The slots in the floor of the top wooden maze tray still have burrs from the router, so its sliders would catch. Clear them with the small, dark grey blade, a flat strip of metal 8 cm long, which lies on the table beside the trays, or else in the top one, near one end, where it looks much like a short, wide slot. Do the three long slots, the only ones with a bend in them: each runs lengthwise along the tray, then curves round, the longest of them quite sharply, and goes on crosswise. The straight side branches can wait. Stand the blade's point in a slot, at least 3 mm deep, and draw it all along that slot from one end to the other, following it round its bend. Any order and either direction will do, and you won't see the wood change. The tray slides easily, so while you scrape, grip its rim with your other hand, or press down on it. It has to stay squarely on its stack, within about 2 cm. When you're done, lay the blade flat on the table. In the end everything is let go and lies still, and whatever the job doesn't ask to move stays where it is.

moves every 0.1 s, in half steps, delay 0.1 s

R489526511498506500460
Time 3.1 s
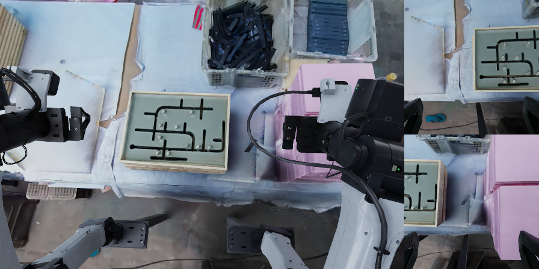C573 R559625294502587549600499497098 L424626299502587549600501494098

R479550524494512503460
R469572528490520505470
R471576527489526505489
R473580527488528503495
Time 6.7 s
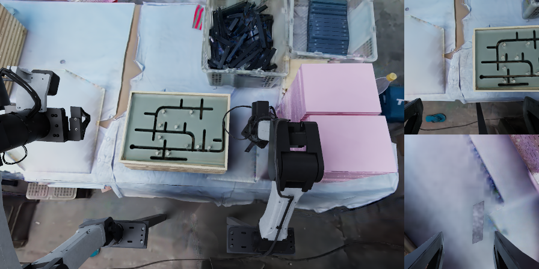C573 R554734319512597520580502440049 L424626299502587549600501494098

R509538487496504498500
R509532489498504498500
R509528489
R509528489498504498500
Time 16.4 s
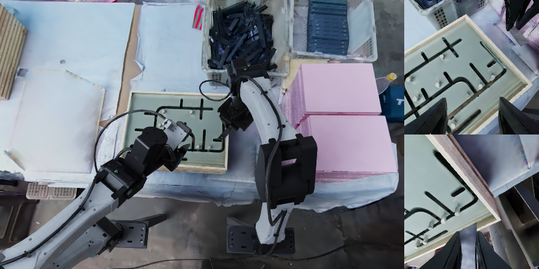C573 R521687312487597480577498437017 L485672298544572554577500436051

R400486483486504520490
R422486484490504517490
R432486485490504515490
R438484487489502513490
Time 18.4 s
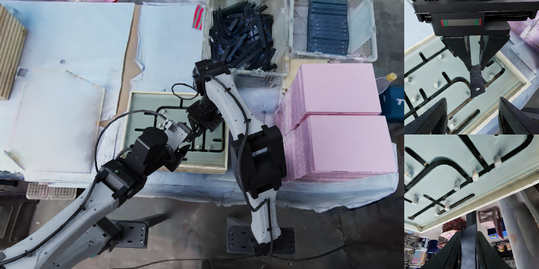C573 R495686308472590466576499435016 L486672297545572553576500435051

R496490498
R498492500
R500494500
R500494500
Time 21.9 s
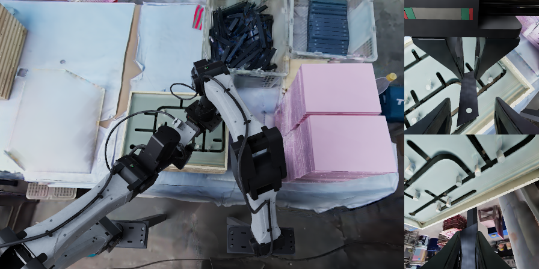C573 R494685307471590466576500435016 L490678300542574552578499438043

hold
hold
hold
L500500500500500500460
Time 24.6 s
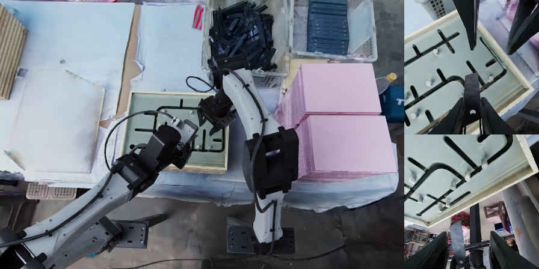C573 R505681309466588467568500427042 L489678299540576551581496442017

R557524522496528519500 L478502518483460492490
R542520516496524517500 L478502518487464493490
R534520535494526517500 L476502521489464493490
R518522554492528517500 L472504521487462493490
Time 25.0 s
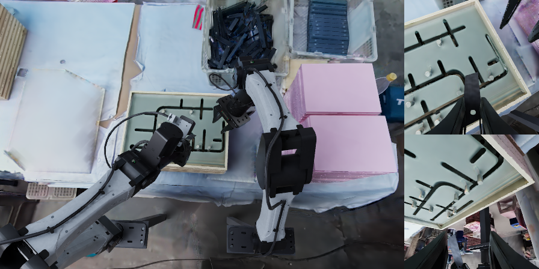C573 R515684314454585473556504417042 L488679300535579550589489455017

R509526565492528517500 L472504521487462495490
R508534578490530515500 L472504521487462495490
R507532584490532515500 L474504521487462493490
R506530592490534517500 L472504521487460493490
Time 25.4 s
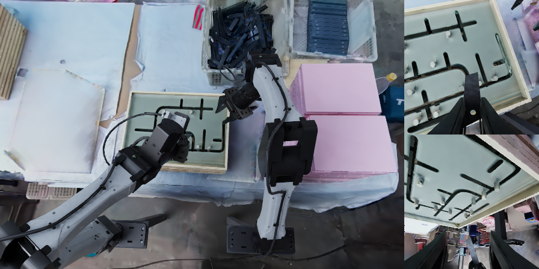C573 R515687326445581479545507411042 L485680302530583548594484470017

R504524560489526513500 L478502517491470495490
R506526558487528513500 L476502517492470497490
R505526568488530515500 L474504519490466497490
R507532582488534517500 L472504521487464495490
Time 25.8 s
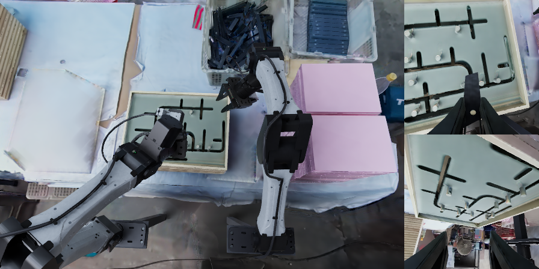C573 R515688335439578484535508407042 L483680302526585546596480482017

R509546580484538518500 L470506521487460495490
R508554578482540520500 L470506521485456494490
R506550560482536518500 L474506519487462495490
R505560550482534518500 L470506519487458495490
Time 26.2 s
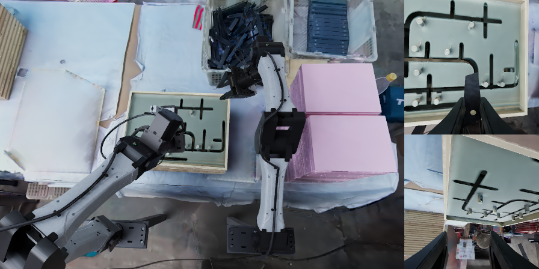C573 R516694350431572494516507402042 L480681304520589542597477502017

R505570546484536518500 L468506520483454494490
R506578534486530516500 L464506522481448494490
R507588509479524514500 L464508524481446492490
R509594491477516511500 L466508522481446492490
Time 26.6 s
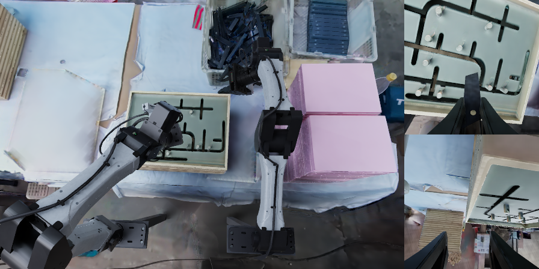C573 R515700358427568504504510401042 L476682306515592536595477522017

R509598487479512508500 L468510520479448490490
R510580483481508506500 L470510517479448490490
R510560483485506506500 L472510517479448488490
R511542487487506505500 L473510515479448488490
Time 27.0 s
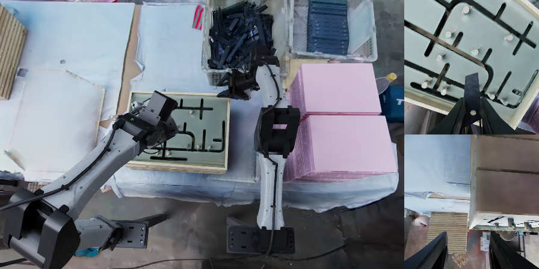C573 R515709358425566504500505400042 L471683309508596528586479547017

R511536489489504505500 L473512515479448488490
R511534489488504503500 L473512515479448488490
R511534491490504503500 L475512515477448488490
R511528493492504503500 L475512515477448488490
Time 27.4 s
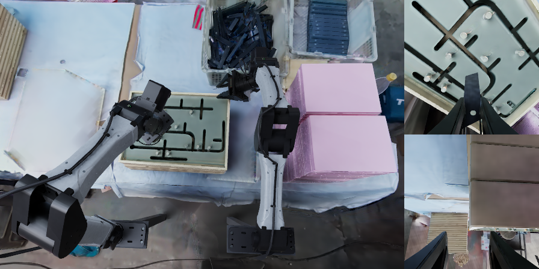C573 R516711357425566503498503400042 L467684312507598518568482571017

R505516493494502503500 L475512515477448488490
R501508494 L475512513477448490490
R498506496 L475512513477448490490
R498504498 L475514513477450490490
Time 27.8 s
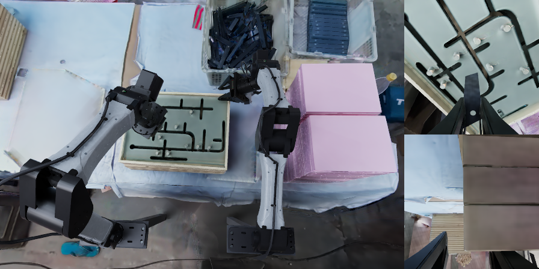C573 R517713357424565503497501400042 L463685314508599507549490587017

L475514513477448488490
L475514513477448488490
L477514511477448488490
L479514510477452490490
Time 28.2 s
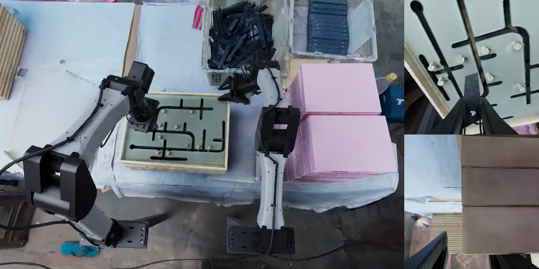C573 R517713357424565503497501400042 L459687316511599499529498596017

L481512508479456492490
L485512508481462492490
L485512506483464492490
L485512506483466494490
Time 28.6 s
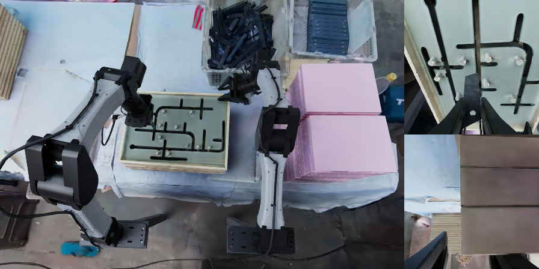C573 R516713357424564503497500400042 L456688318516598492510506599017

L484512504481466494490
L488512503485472496490
L492510501490480497490
L496508496492488497490
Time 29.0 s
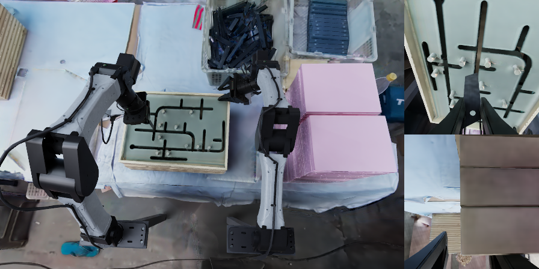C573 R516713357424564502497500400042 L454688319519597488497512599017

L496508496494492499490
L496508496494494499490
L494510497494494499490
L496508496496494500490
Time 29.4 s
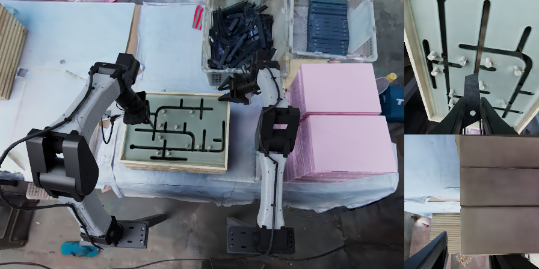C573 R516713357424564502497500400042 L454689319520597487495514599017

L498504498
hold
hold
R502500500502500498460 L499520494494502503490
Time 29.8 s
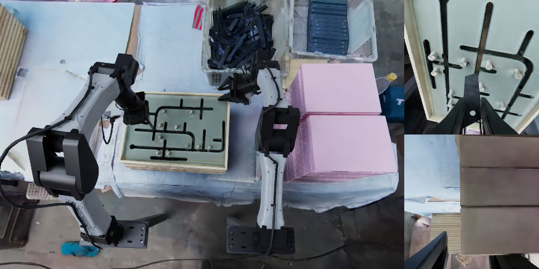C573 R516713357424564502497500400042 L454689319521597487492515599017

R502502500502500498460 L499534490489504505490
R500500500500500500482 L499542488485504506490
R500500498500500500495 L499530490489504505490
R500500498500500500495 L500520496495506507490
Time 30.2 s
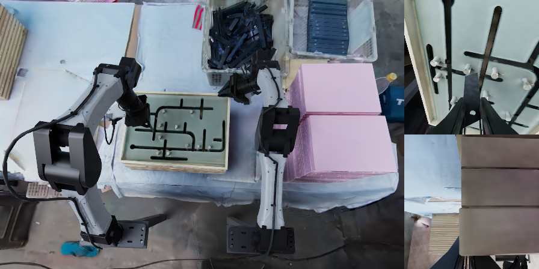C573 R517713357424565503497501400006 L453695317520596479492523597017

R500500498500500500495 L500514498497506506490
L498516498495506507490
L498518496495506507490
L498518496495508507490
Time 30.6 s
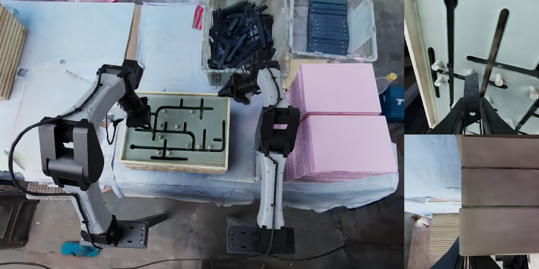C573 R517713357424565503497501400006 L453697316519595476492526596017

L498512498499506506490
L498512498499508508490
L498512498497508508490
L498512498499508506490
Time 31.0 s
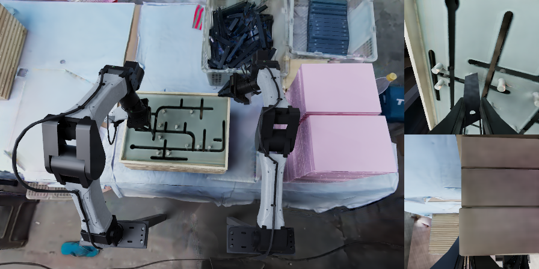C573 R517713357424565503497501400006 L453699316518595474492528596017

L500508498499508506490
L500502500501508506490
L500502500503508506490
L498506498501508506490
L496512496499508508490
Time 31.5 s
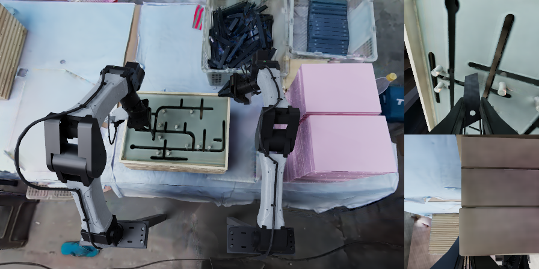C573 R517713357424565503497501400006 L453700316517595473492529595017

L497514494497506506490
L497518494495506507490
L499518494494506505490
L499518494494506505490
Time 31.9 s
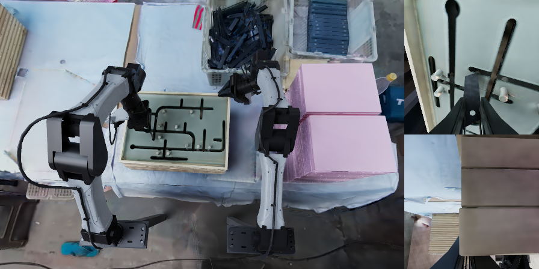C573 R517713357424565503497501400006 L452703315515594470492531595017

L499516494496506504490
L500512502498506504490
L503510508500506504490
L504508514502506504490
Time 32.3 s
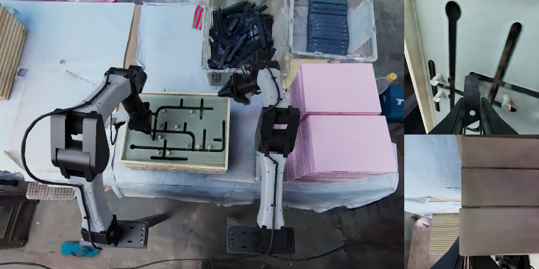C573 R517713357424565503497501400006 L452705315515594468492533594017

L504508516502506504490
L504506518504506504490
L504508518502506504490
L506508515502506504490
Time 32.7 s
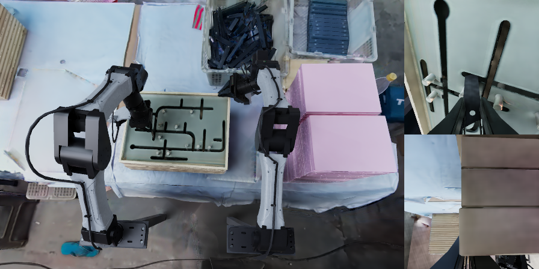C573 R517713357424565503497501400006 L452706317515594470492532594017

L505506510502506504490
L502502502500504504490
L502500502502504504490
L502500502502504504490
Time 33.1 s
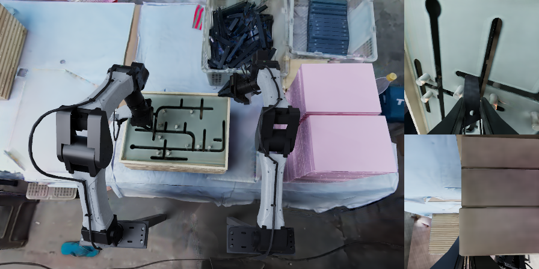C573 R517713357424565503497501400006 L452706318514594470492531595017

hold
hold
hold
hold
hold
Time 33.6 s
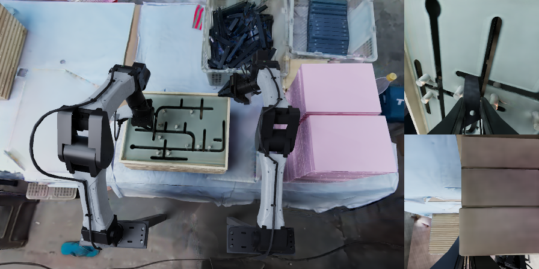C573 R517713357424565503497501400006 L453706318513594470493531595017

L502498514504502502490
L507498525506502501490
L508498535510508501490
L506502536510514501490
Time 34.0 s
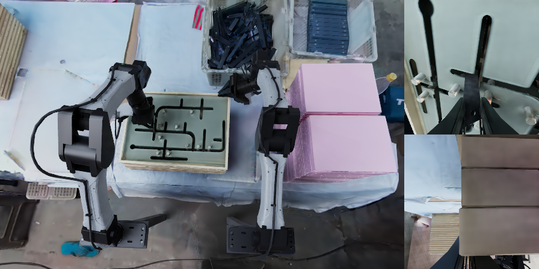C573 R517713357424565503497501400006 L453706321512596473494528596017

L501504532508526501490
L501504530508538501490
L501504528506546501490
L503504526504550502490
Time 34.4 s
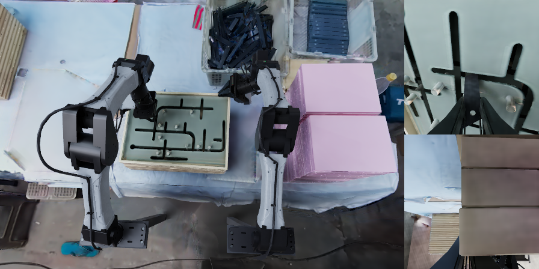C573 R517713357424565503497501400006 L454706327508597478504522597017

L494504537508538499490
L483504546510524499490
L479504551512498499490
L482504552514478500490
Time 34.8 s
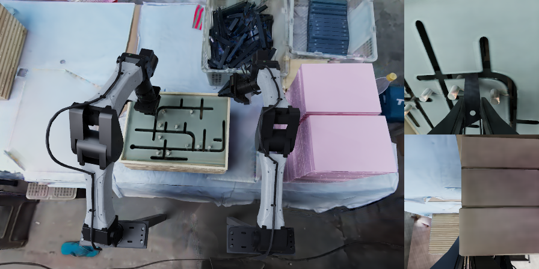C573 R517713357424565503497501400006 L455705334505598482521516596017

L492506541512490499490
L506504534512506499490
L511506523508526499490
L508506517506538499490
